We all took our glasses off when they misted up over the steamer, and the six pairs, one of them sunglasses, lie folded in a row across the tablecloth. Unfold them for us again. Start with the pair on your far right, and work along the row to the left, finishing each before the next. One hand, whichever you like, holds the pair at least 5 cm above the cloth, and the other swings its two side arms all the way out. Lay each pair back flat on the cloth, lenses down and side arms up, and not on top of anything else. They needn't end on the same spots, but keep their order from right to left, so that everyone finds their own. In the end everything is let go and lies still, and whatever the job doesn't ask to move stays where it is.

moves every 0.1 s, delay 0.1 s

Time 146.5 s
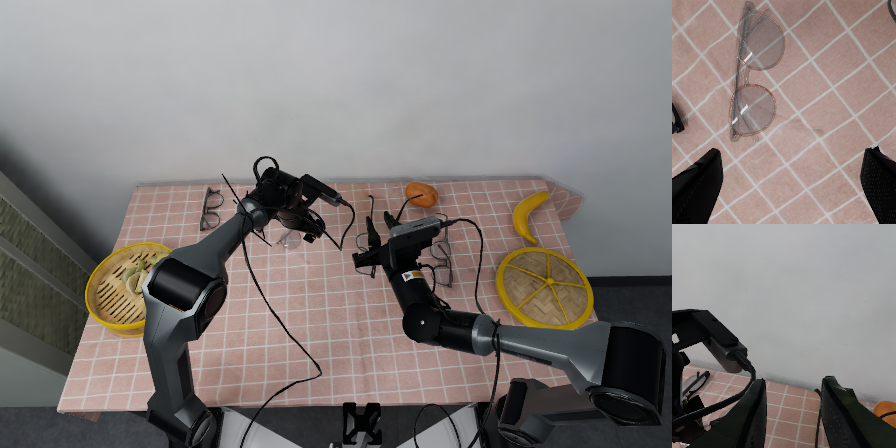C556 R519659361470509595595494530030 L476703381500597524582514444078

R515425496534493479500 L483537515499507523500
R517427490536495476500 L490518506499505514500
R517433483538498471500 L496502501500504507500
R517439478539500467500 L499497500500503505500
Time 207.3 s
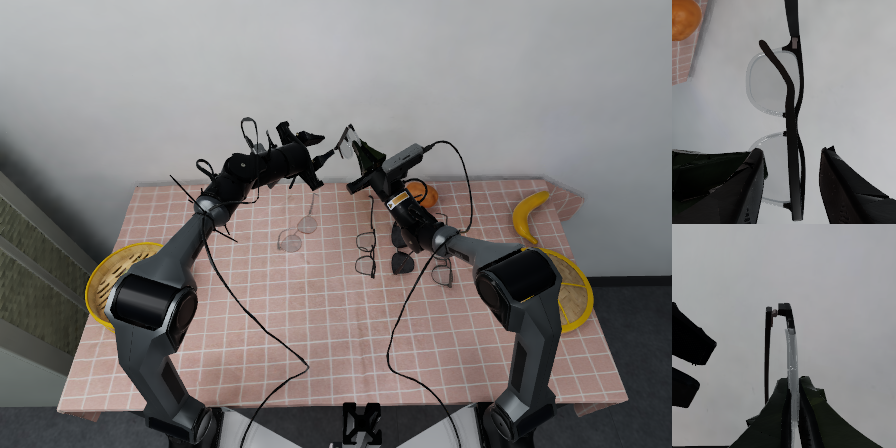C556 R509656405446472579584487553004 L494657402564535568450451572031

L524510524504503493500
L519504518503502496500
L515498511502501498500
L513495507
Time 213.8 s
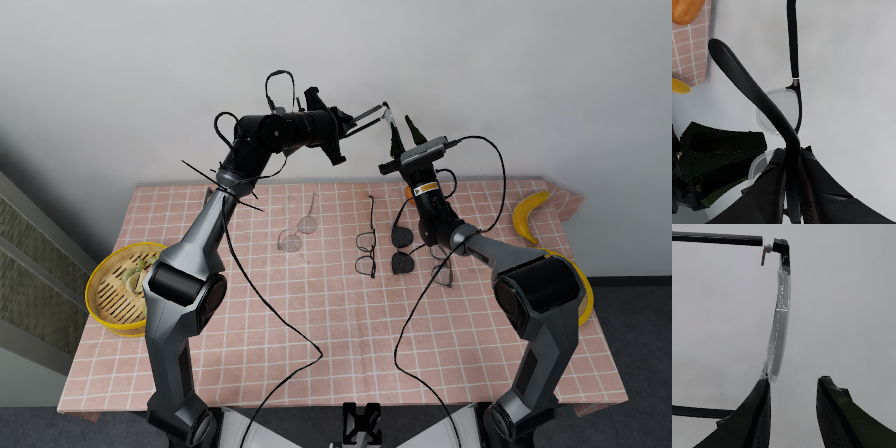C556 R532645409471465589587452509025 L506640402562547563463446576007

R494499486501497502500 L498503504
R496503476501497502500 L498503504
R498504468501497501500 L498503504
R500499465502497502500 L498503504
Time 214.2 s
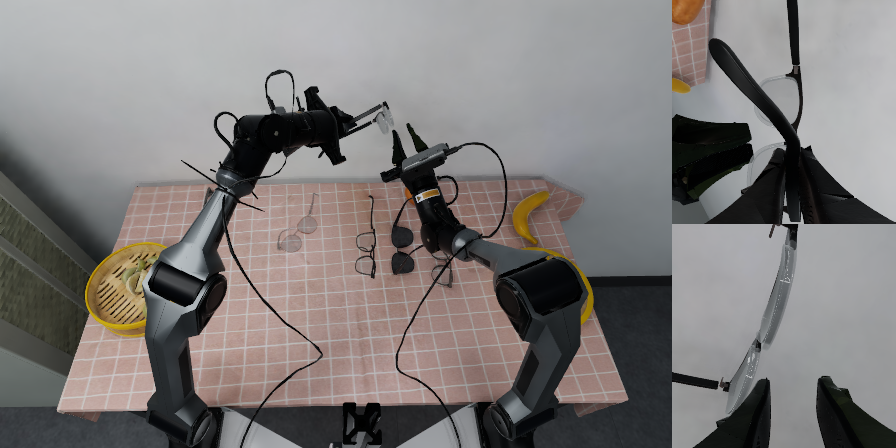C556 R533650407472469591587451510025 L506640402562547563463446576008

R504478467503497503500 L476493505509496507500
R508459469504497504500 L453483507518493514500
R512447469505498505500 L437475505526491521500
R514447469504498505500 L427471505529490524500
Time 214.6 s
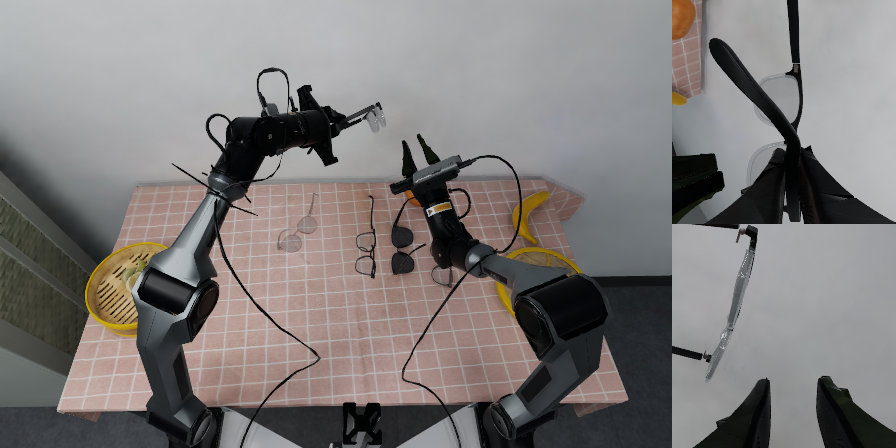C556 R538645397472468591587452510025 L499637400557546569467436570008

R515453468502498505500 L427472499529490526500
R515457467501498505500 L429474494528491528500
R507470476501497504500 L432476488528491531500
R499482486502497503500 L431478484528491534500
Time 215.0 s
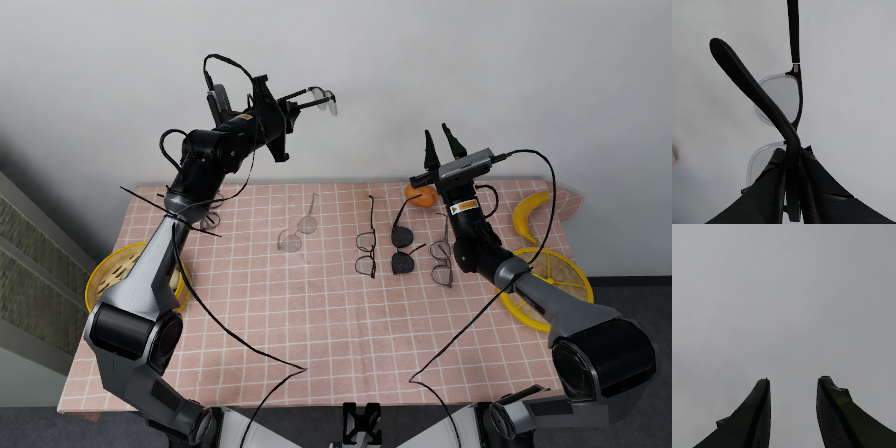C556 R546631389475466591589455507025 L477626397538535586484411543008

R494491493501497502500 L434486483527492539500
R493494495501497502500 L437494484526493543500
R493493495501496502500 L445509490523495549500
R492492494502496502500 L452520496519497552500
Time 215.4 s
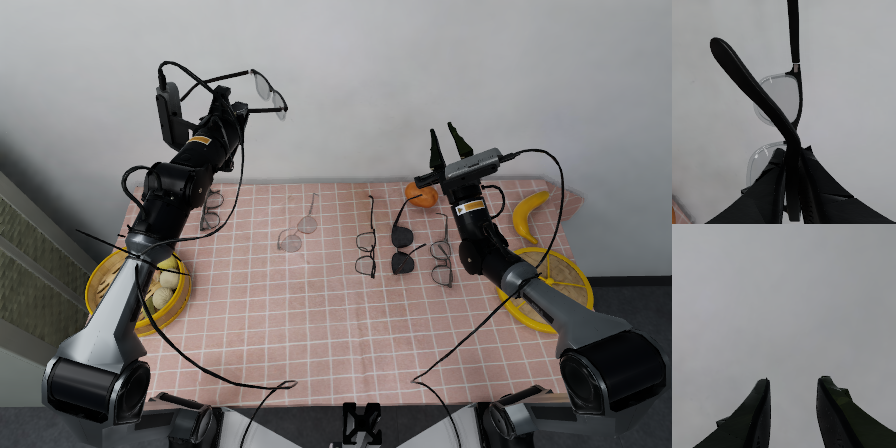C556 R547630387476466591589455507025 L456621390520521596522404516008

R492492494502497502500 L463537504514500554500
R492491494502497502500 L471550510509503555500
R492491494503497502500 L480561515505506551500
R492491494503496502500 L486567518501509547500
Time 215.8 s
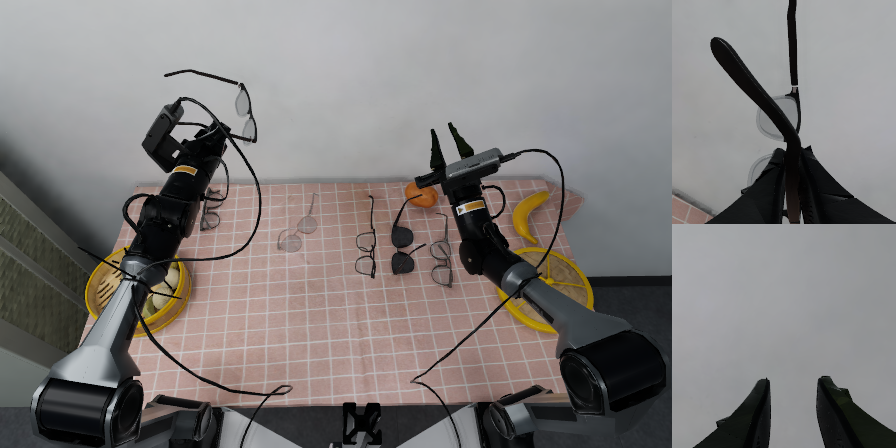C556 R547630388476466591589456507025 L444632389510516598572431504008

R492491494503496502500 L493574519497512541500
R492490494503496502500 L497579518493513535500
R492490494503497501500 L500580513492515530500
R492490494503497501500 L501581508492515527500
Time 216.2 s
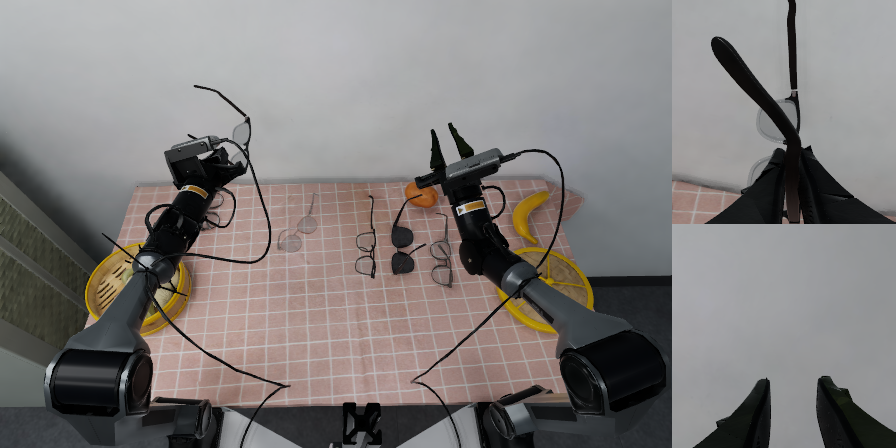C556 R547630388476466591590456507025 L441654394513525596595470495008

R491490494503497501500 L503581502492517524500
R491490494503496502500 L505581497491518522500
R492490494503496502500 L506581493492517517500
R492490494503497502500 L507581489493517515500
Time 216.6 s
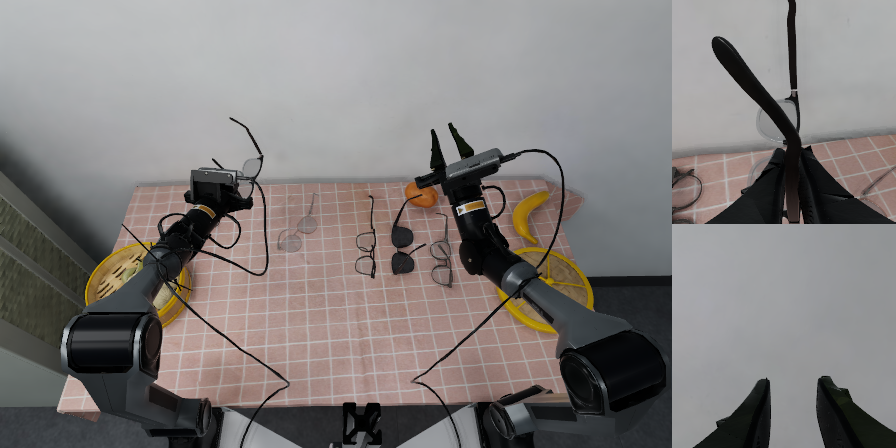C556 R547630388476466591589456507025 L442679395522538590598495479008

R491490494503497501500 L504573490495512510500
R491490494503497501500 L501565493497507505500
R491490494503496501500 L496549497
R492490494503496502500 L493538498500499500500
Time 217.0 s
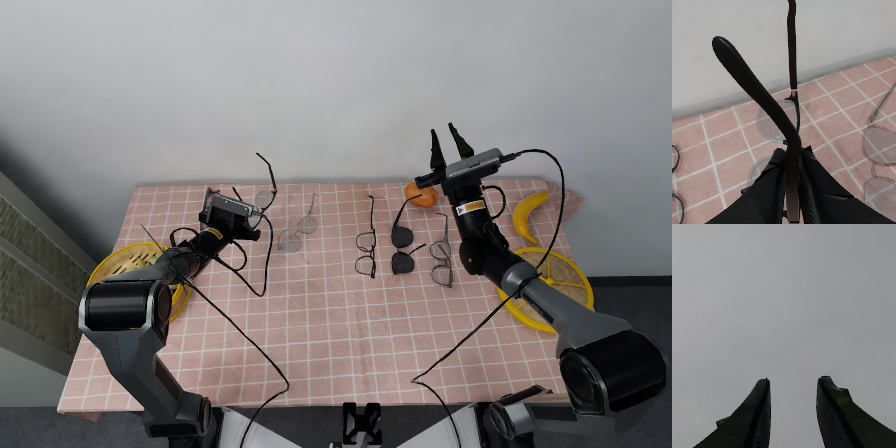C556 R547630388476466591589456507025 L445701392529547583593506464008

R492490494503496502500 L493524498
R491490494503496502500 L495514498
R491490494503497501500 L496509498
R491490494503497501500 L497508498
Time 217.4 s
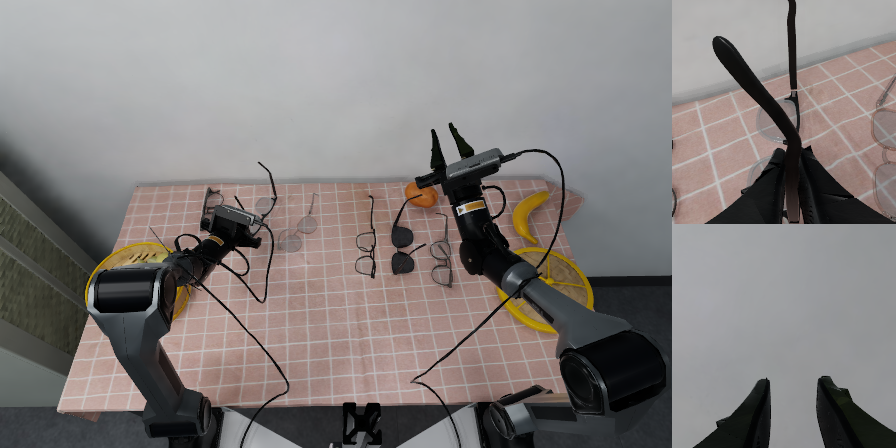C556 R547630388476466591590456507025 L444706392529546584593507464008

R491490494503496501500 L497509498
R491490494503496502500 L497509498
R491490494503496502500 L497509498
R491490494503496501500 L497508498
R491490494503496501500 L497508498
R491490494503496502500 L497509497
R491490494503496502500 L497509498
R491490493503496502500 L497508498
R491490494503496501500 L497508498
R491490494503496501500 L497509497
R491490494503497502500 L497508498
R491490493503496502500 L497508498
R491490494503496501500 L497509497
R491490494503496501500 L497509498
R491490494503496502500 L497508498
R491490494503496502500 L497508498
R491490493503496501500 L497509498
R491490493503497501500 L497508497
R491490494503497501500 L497508497
R491490494503496501500 L497509498
R491490494503496502500 L497509498
R490492515491497505507 L497514498
R488495537480497508507 L497519498
R483499547471495511500 L497517497
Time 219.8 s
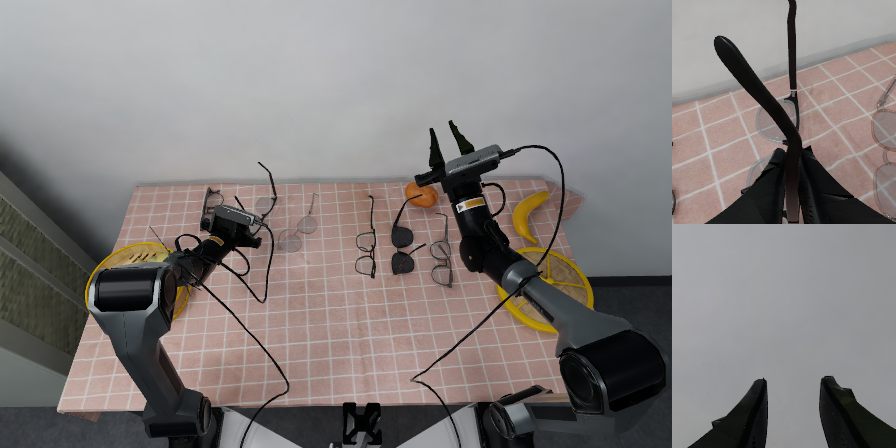C556 R547630391476471593590457509030 L444707392529546584593507465008

R480504545466493513500 L497514497
R473506532465490514500 L497510497499499499523
R467504522466488514500 L497509497499498498523
R460501507467485513500 L491496478498499498511
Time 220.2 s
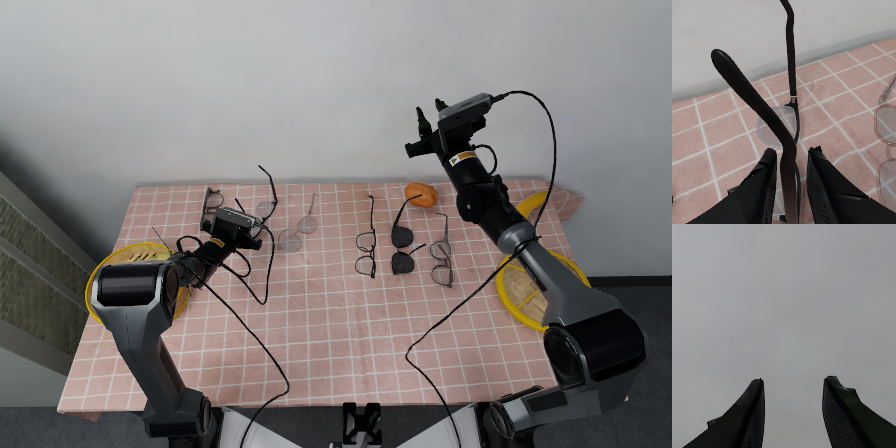C556 R542632405473505596593475528032 L444709392529546584593507465023

R456498496468482512500 L484484458498499498500
R454495482470480510500 L468478468498494503500
R453491472472478509500 L456480487497489508500
R454489461474476507500 L444490512494483512500
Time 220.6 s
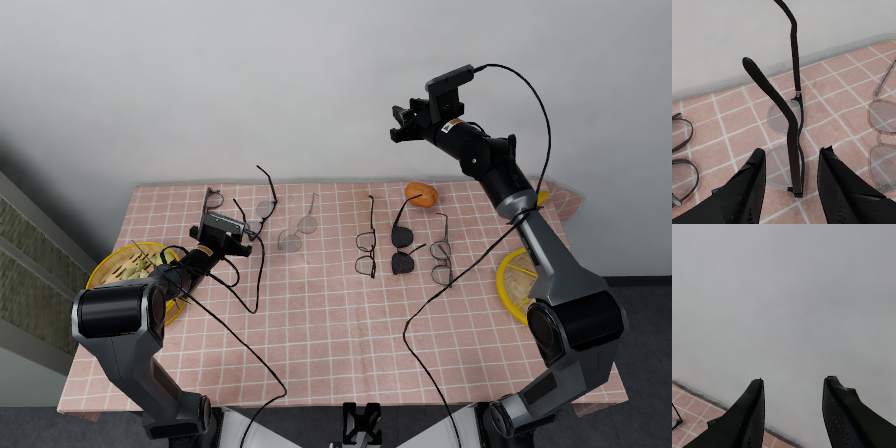C556 R530633405454534582587499549032 L438702384525546585594509467029

R456487453475474505500 L437496527493479513500
R470490464483482503500 L435501536489477513500
R482493478491490502500 L434508539486475511500
R491495491497497502500 L446522539476478505500
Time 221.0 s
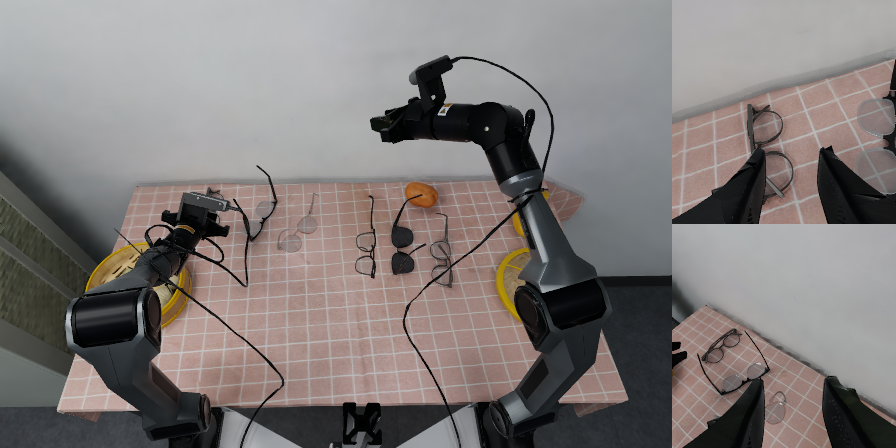C556 R519631393436550558573517566032 L419696393499553585596523487029

R494494497 L459532538470482499500
R495493497 L483545536470490492500
R495492497 L504554535474499488500
R494492497 L508544521483501490500
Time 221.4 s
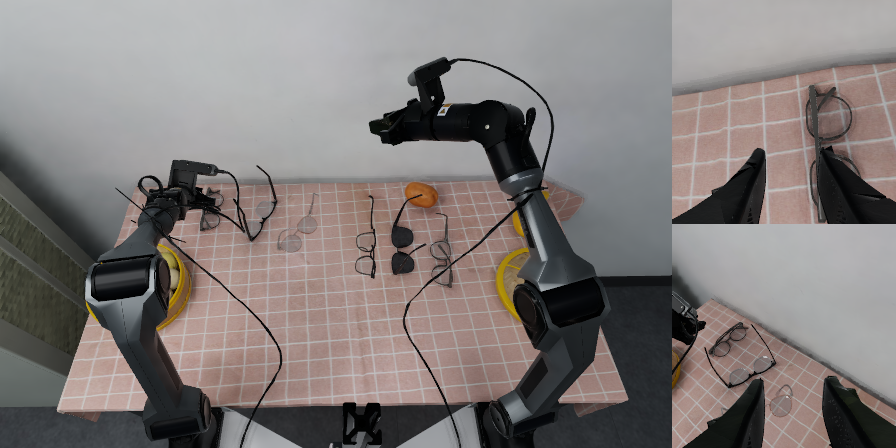C556 R519632393435551556572518567032 L407703408484573566598522499029

R494492497 L505529507490501494500
R494492497 L502516500495500497500
R494492497 L499509500
R494492497 L498509499
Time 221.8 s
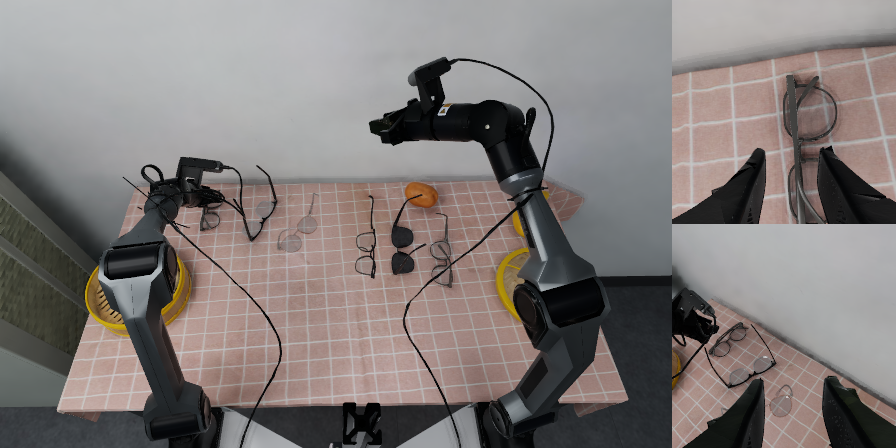C556 R519631393435551557572519566032 L409710412490581558599515495029

R495493497 L498511499
R496496497 L498511499
R497498498 L498511499
R498498498 L498511499
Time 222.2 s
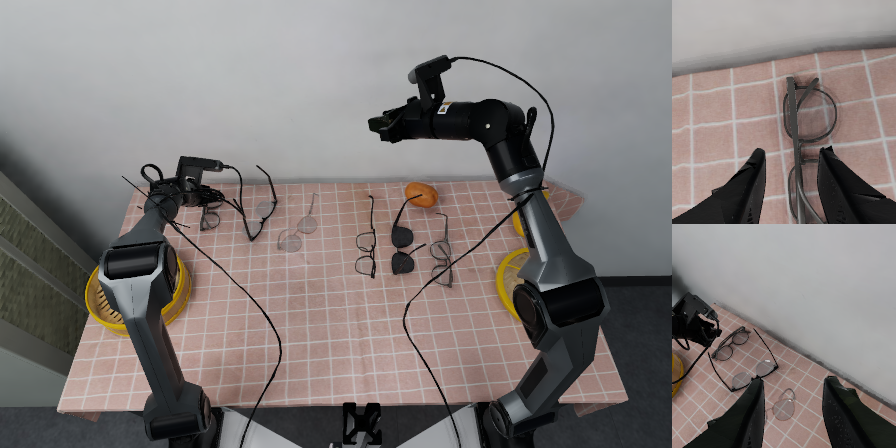C556 R518630392435550557572519566032 L409710412490581558599515495029

R498498498 L498511499
R498498499 L498511499
R498498499 L499509499
R498498498 L499505499
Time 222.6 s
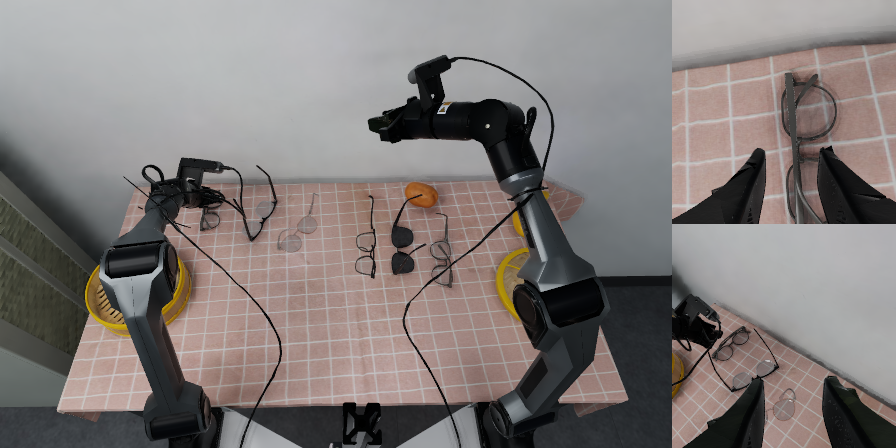C556 R518630392434550557572519566032 L409712412490581557599515495029

R498499498
R498499499
R499499499
R499499499
R499499499
R499499499
R499499499
R499499499
R499499499
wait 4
L499511507
L498521515
L497528522501500501500
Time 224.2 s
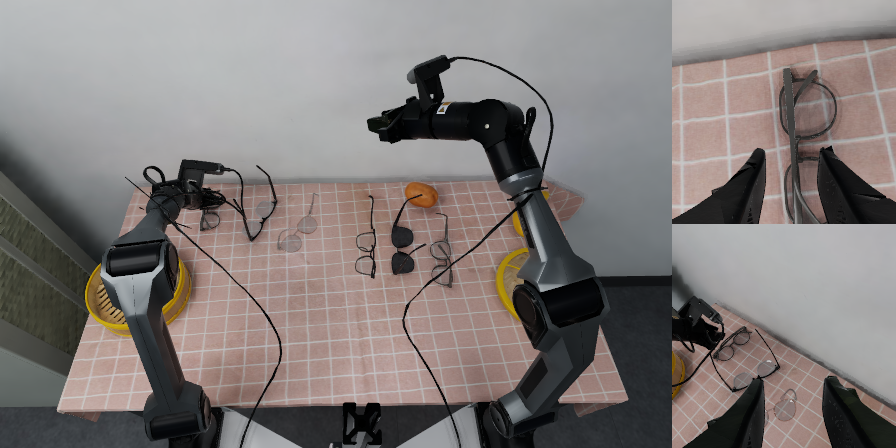C556 R518630392434550557572519567032 L409715412491582556599514495029

L497527525
L497518521
L497509516
L498503513
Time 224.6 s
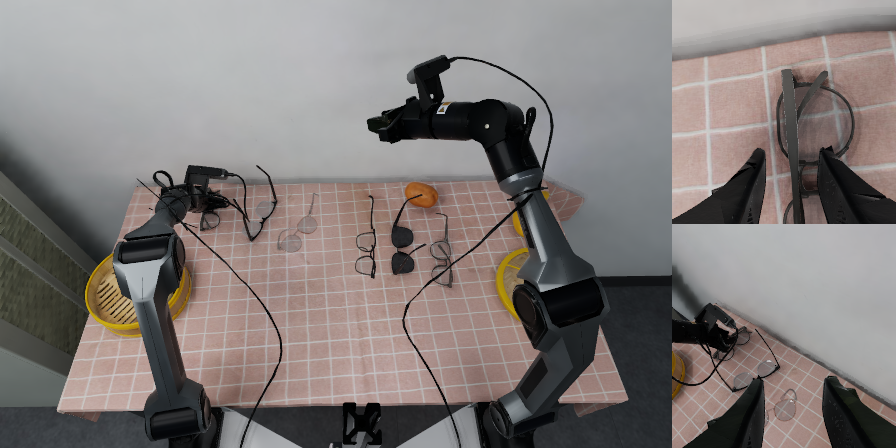C556 R518630392434550557572519567032 L407725418491583556599514496029

L498501512
L499499509
L499498506
L500496505
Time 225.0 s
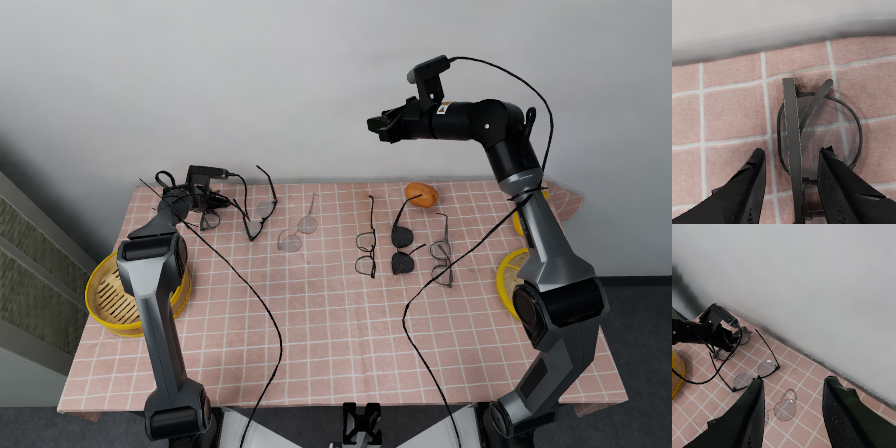C556 R518630392434550557572519567032 L407728420491582556599514496029

L499495505
L499494505502500501477
L500494505502500501477
L500495504502500501490
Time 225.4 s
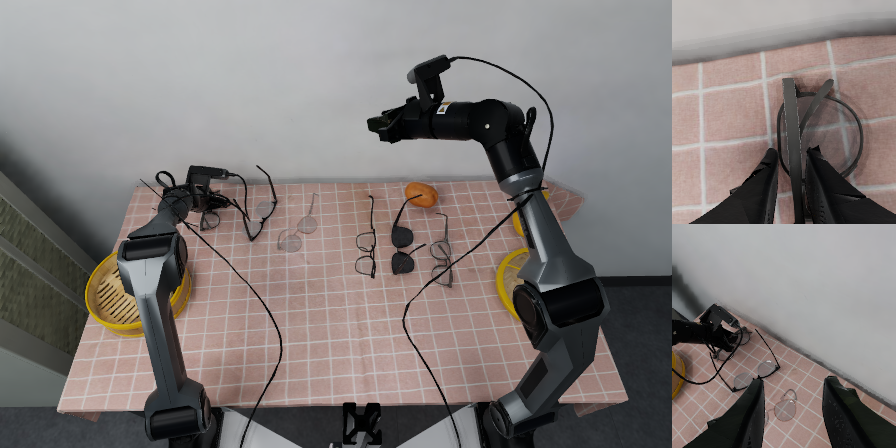C556 R518630392434550557572519567032 L407728420491582556599514496011

L500495504
L500495504
L500495504
R480513500494496509500 L501473503
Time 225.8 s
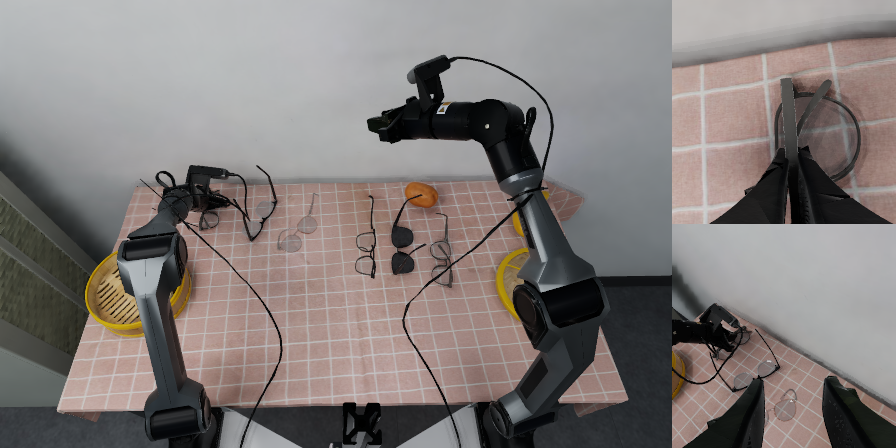C556 R518630392434550557572519567032 L407728420490582556599515496005

R461525500487493517500 L503450502502500499500
R448535501480492526500 L509433498503500496500
R443542503475493530500 L515422495505500493500
R447547509472498533500 L521423490506501490500
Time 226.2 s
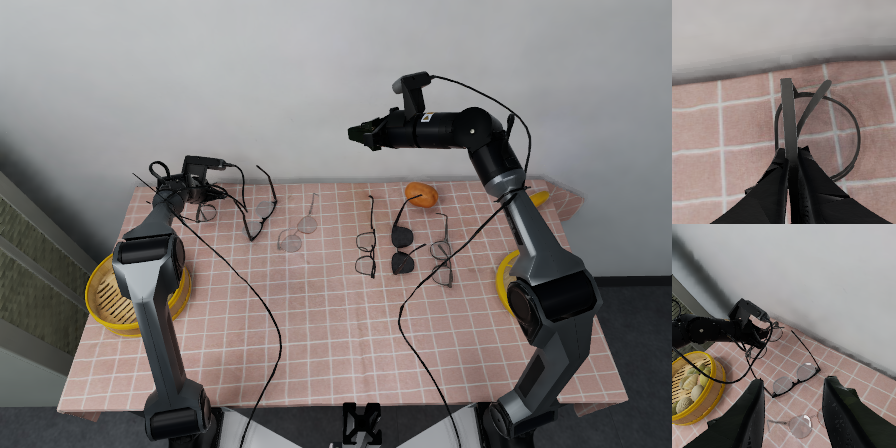C556 R506637391422544546562542566032 L408716420492582557599513496005

R451548512470502533500 L526428487506503488500
R457549518470506531500 L529432484506505487500
R462550523470509528500 L532434481506506487500
R458542526478509519500 L535437479507508488500
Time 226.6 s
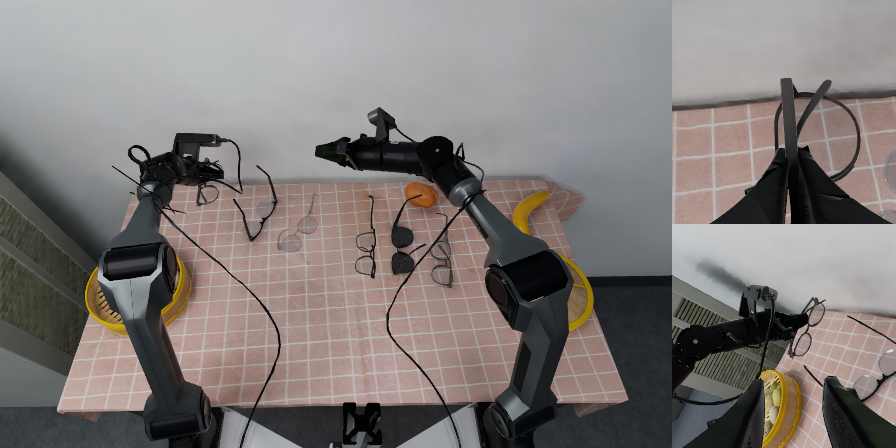C556 R490654394411528536543580543032 L416693417503578563600501494005

R453533527485507512500 L537440477507509488500
R466517518493503507500 L542445477508513490500
R482504508497501504500 L547449477508515491500
R495497502 L555459480510521495500
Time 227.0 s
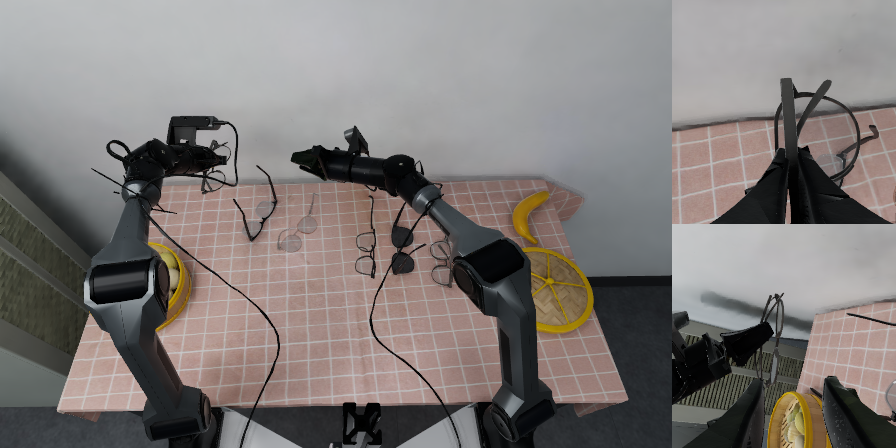C556 R477666401411524539535590525032 L427674412519570569598489484005

R500495503 L564467483512527499500
R500496502 L570484490514531504500
R500497502 L572498495516533509500
R500498501 L549501497512523507500
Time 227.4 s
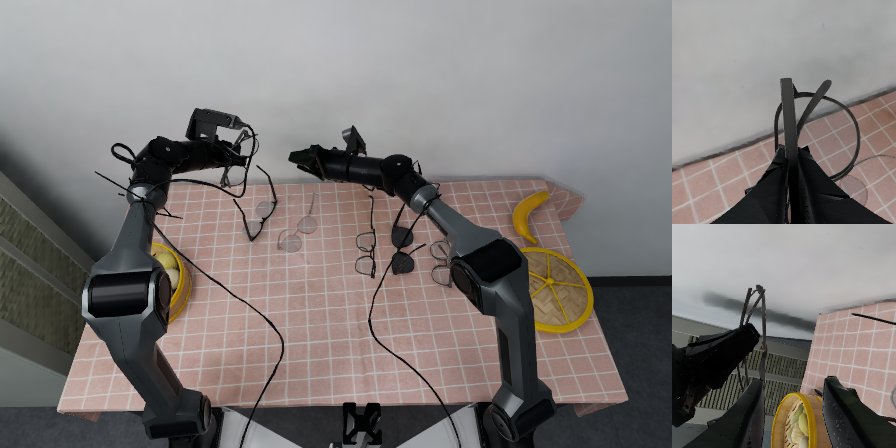C556 R476666401411523539535590525032 L447665408539560570589494456005

R500498502 L525501499507512504500
R500498502 L507501500502504500500
R500498501
R500498501
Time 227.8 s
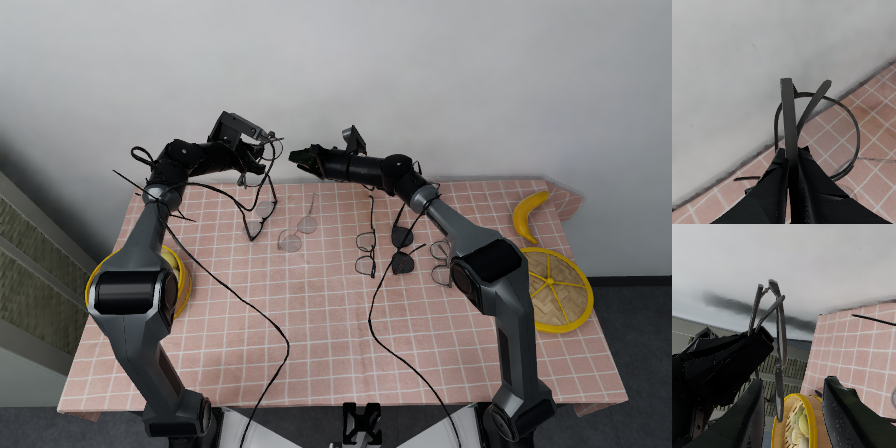C556 R476665401411523539535590525032 L457665408547557567581503441005

R500498501
R500498501
R500498501
R500498501
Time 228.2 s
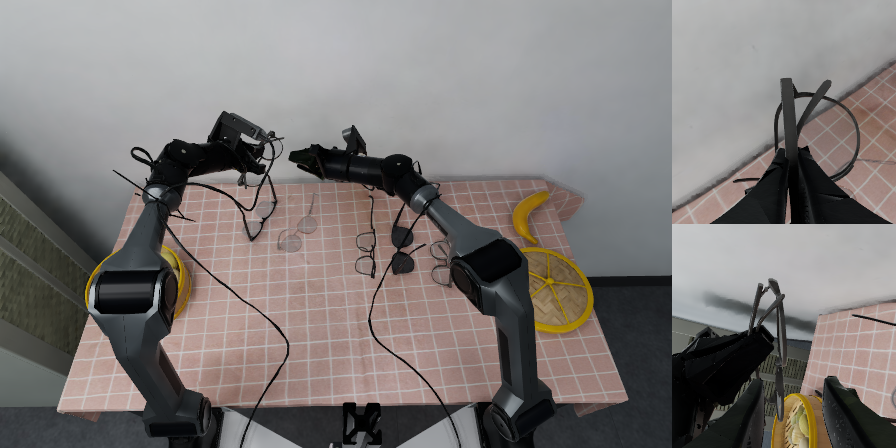C556 R476665401411523539535590525032 L457665408547556568581502441005

hold
hold
hold
hold
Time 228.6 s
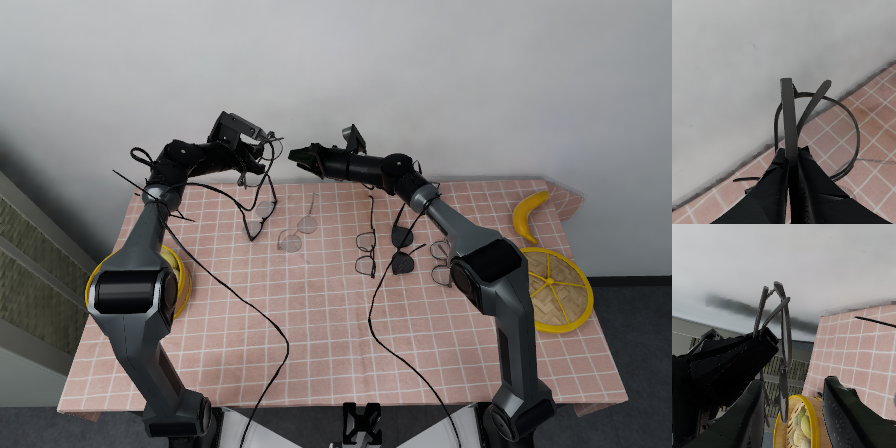C556 R476665401411522540534591525032 L457665408547556567581502442005

hold
hold
hold
hold
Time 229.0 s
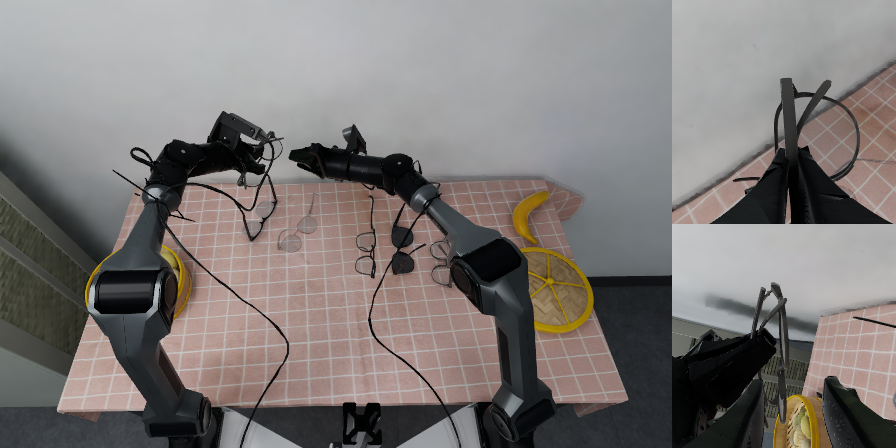C556 R476665402411522540534591525032 L457665408547556567581502442005

hold
hold
R492499506502500501500
R485498511503500502500
R487498509
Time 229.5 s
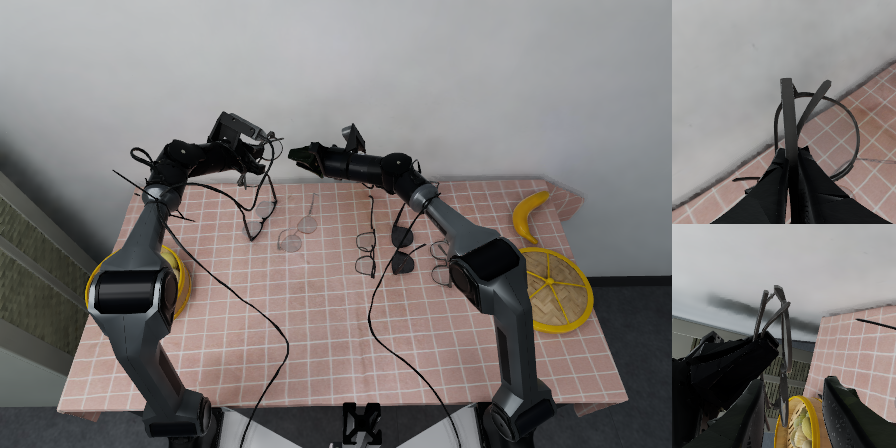C556 R475665403411521540533591526032 L457665408548557567581502441005

R486501507
R485502506
R485503506
R488504505501501499500
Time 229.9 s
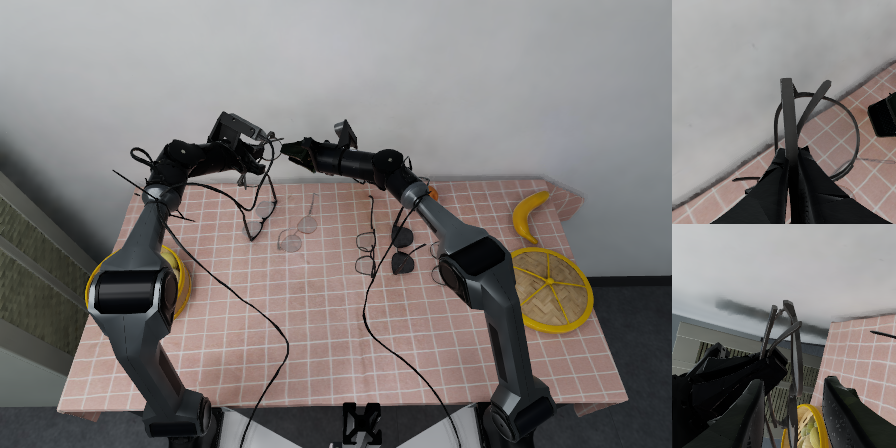C556 R471664405410518539530592527032 L457665408548557567581502441005

R490504505
R492504505
R493503504
R492503504
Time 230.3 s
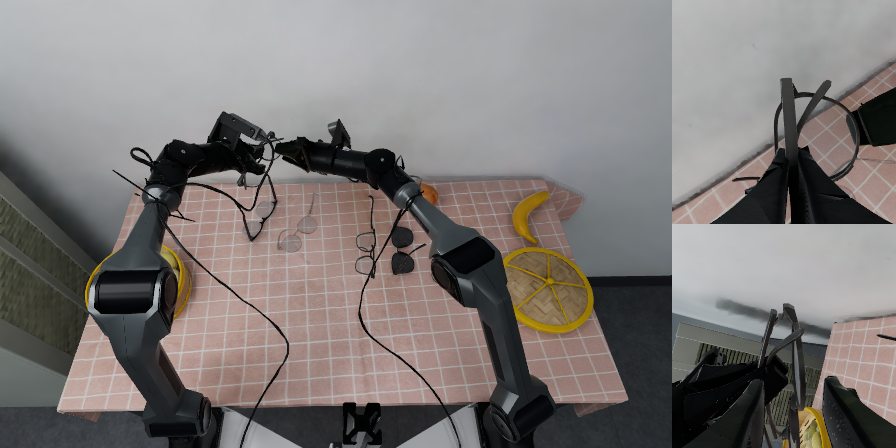C556 R468665407409518539530592527032 L457665408548557567581502441005

R491503504
R492503504
R495503502
R498502502
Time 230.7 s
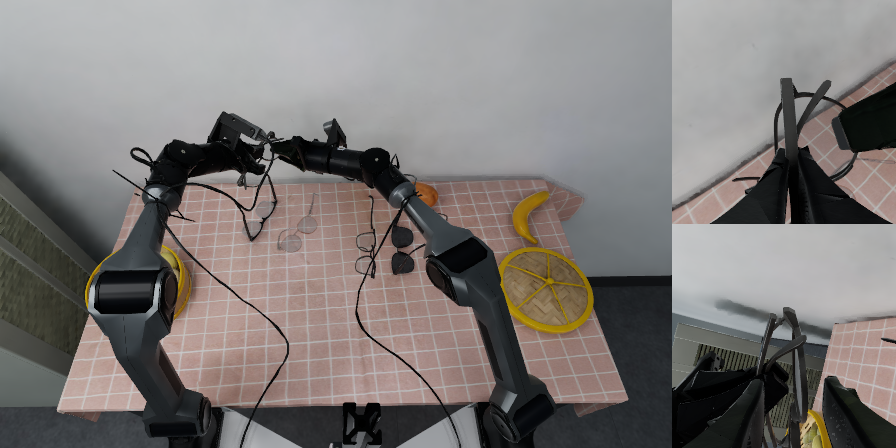C556 R465665408409518538530592527032 L457665408548557567581502441005

R499502501501502498468
R499501501501502499468
R499502501501502499483
hold
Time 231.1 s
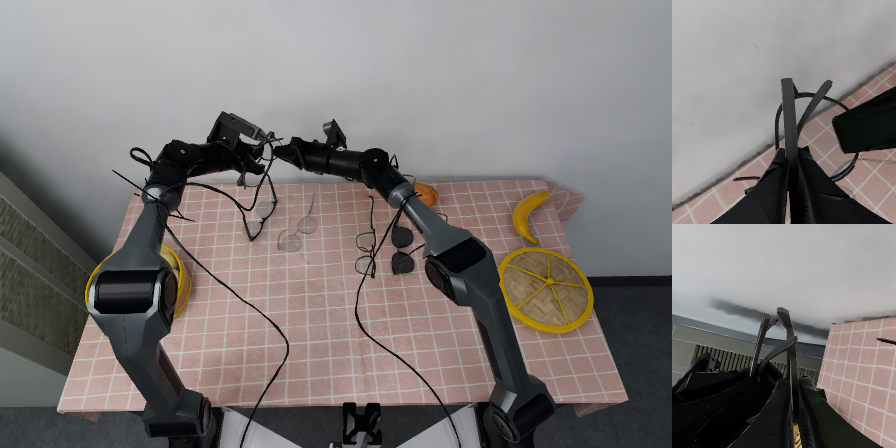C556 R465666408410519539530592526004 L457665408548557567581501442005

hold
hold
hold
hold
hold
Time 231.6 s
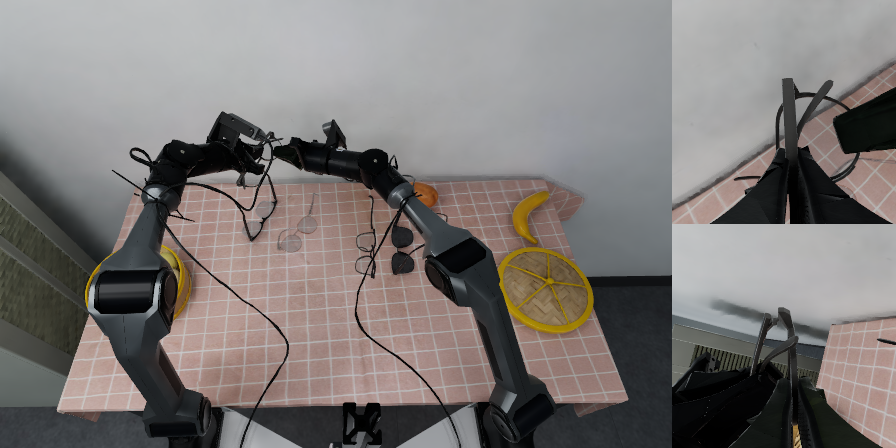C556 R465666408410519539531591526004 L457665408547557567581501442005

hold
hold
hold
hold
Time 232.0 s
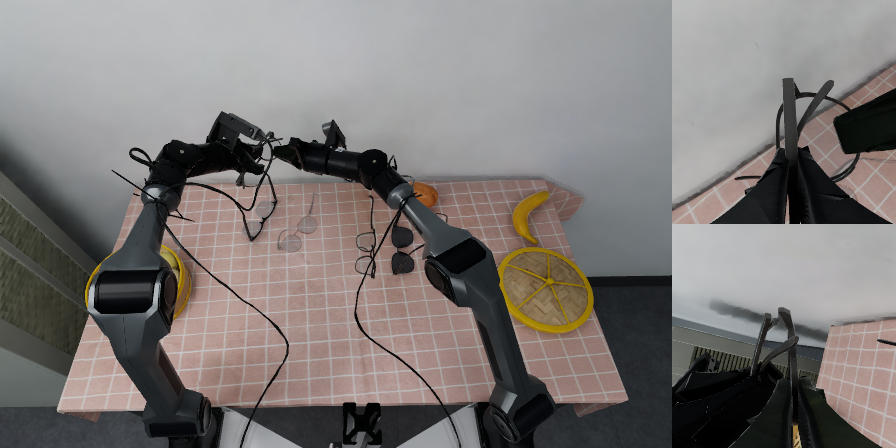C556 R465666408410519540531591526004 L456665408547557567581501442005

L514501493503503505513
L527503487506506509513
L524502488505506508507
R500498500 L519500490503506504500
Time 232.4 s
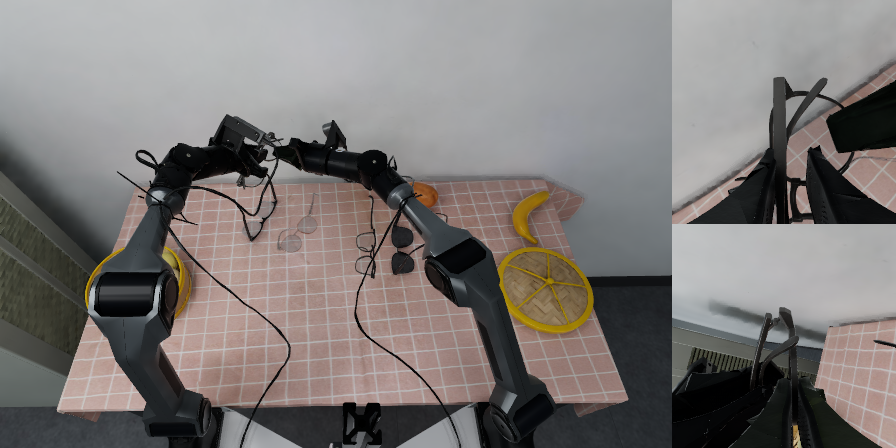C556 R465667408411519541532591526004 L458666408544556570581508442017

R499497499 L518499489500506501500
R499498499 L518499489499506500500
R499497499 L518499489499505499500
R499497499 L518499489499506499500
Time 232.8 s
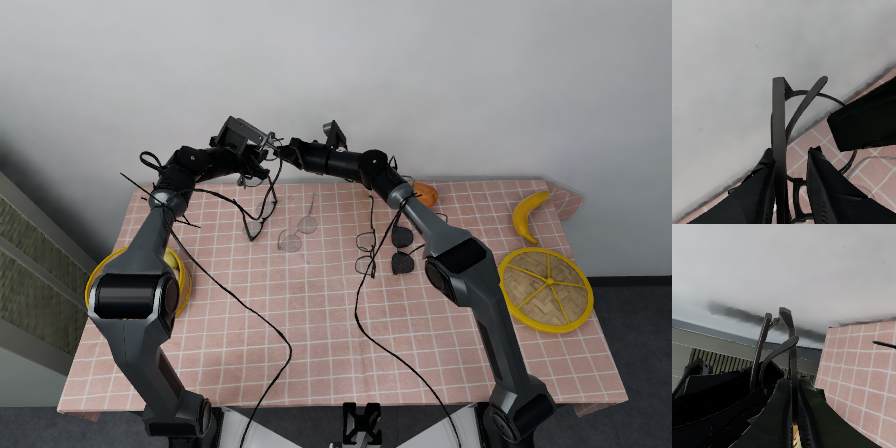C556 R465667408411519541532591526004 L458666408542556571581512443017

R499498500507498496497 L519497489498505501500
R500499502514498493497 L519496489497504503500
R501499503519498490497 L519494488497502504500
R501500504521498489497 L519492488497502505500
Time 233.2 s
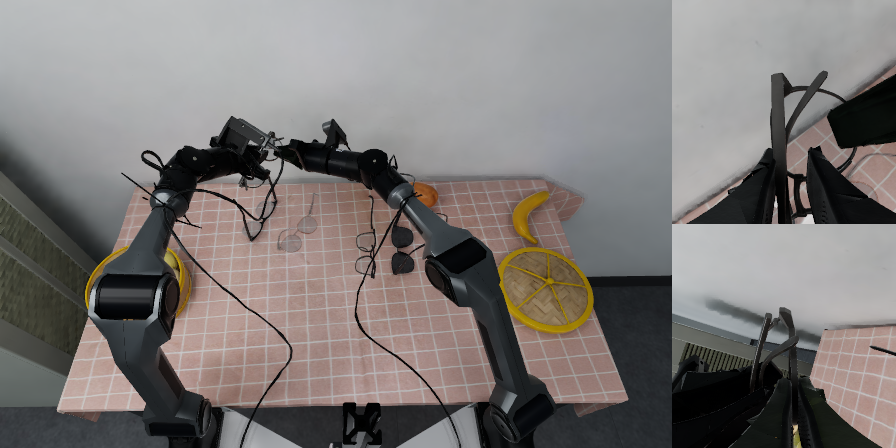C556 R466667409411520541535587534004 L458667408540558571581514443017

R502500504522498489497 L519491488497501504500
R502501505522498488497 L519491488497501504500
R502501505522498488497 L520492488496501503500
R502501505521499488497 L520493487496500502500
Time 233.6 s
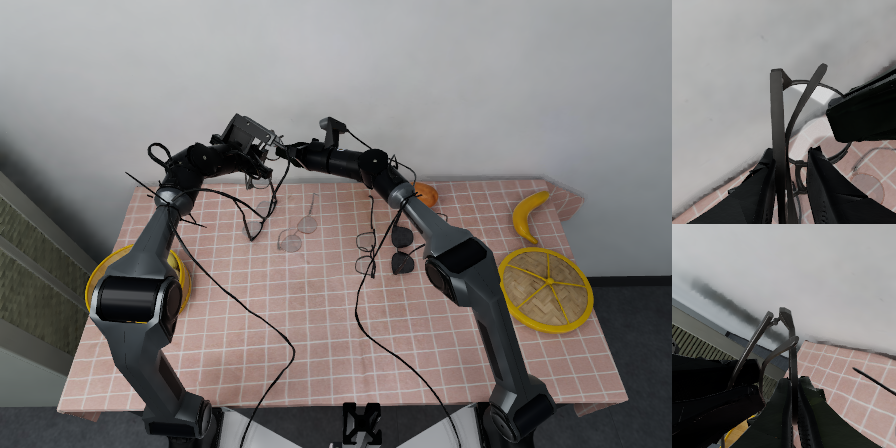C556 R467667410412521543544570557004 L458665407532562572583518447017

R501501504521498488497 L520493487496500502500
R501502504520498488497 L520493487495500501500
R501502504520498488497 L517494489495499499489
R501502505521499488497 L514494492495497497489
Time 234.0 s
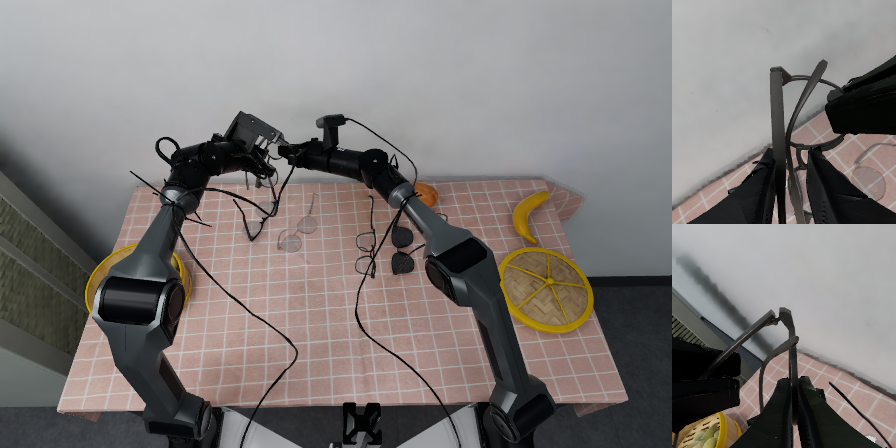C556 R467668411413522545549551570004 L457665407527565571584520450014

R502502505521499488497 L513494493495497495500
R502502505520499488497 L512495494494496494500
R501503505519499488497 L509497495495496494500
R502503505518499488497 L507498497495495494500
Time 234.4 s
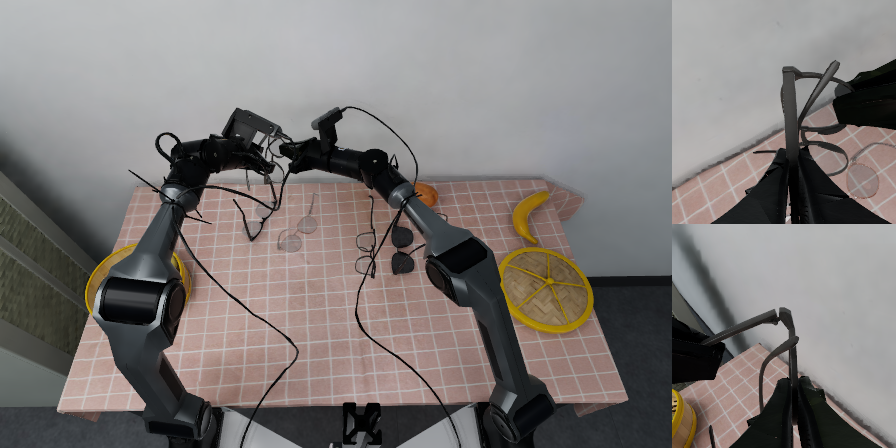C556 R468668412415522547552526582004 L457663406524567570588514455005

R503504506519499487497 L508498497495495495500
R503505506519499487497 L508497497495496496500
R503504505519498487497 L508497496495496497500
R503505505519498486497 L509497496495496497500
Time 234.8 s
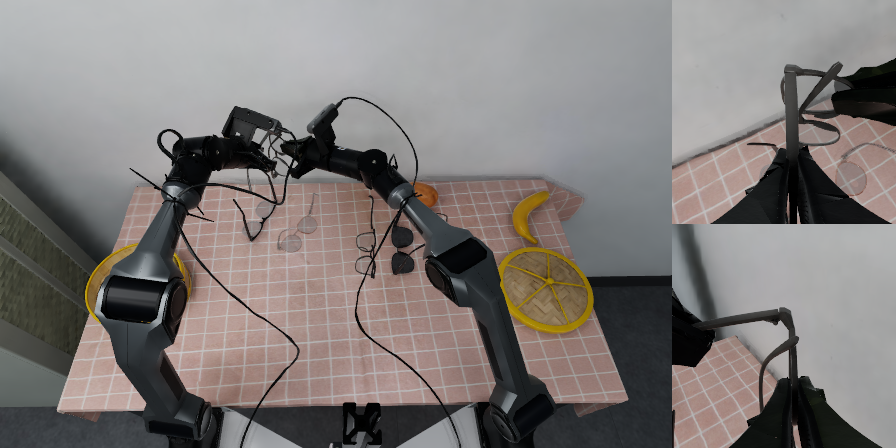C556 R469668414416522550551501586004 L457664405523570568591508460004

R503506505519498486497 L509497496495496497500
R504507505520498485497 L509497496495497497500
R503507504514499489497 L508495496497499497500
R502508503508500493497 L508493497
